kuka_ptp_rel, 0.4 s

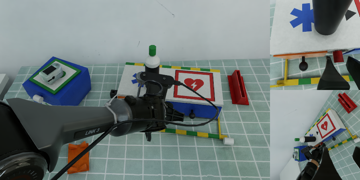R joints 3 50 -42 29 39 31, 261 -223 260, 76 29 -59, -40 -50 -77, 45. L joints -47 119 -76 51 29 -75, 385 -14 52, 62 -13 -78, -26 -96 -5, 33. Camera 10 22 557, 66 3 -75, 0 -100 -4

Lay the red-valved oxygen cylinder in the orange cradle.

R: GRIP(44.6)
L: PTP_REL {A1 0.43, A2 0.97, A3 -0.43, A4 0.64, A5 -0.60, A6 -0.42}
L: GRIP(34.1)
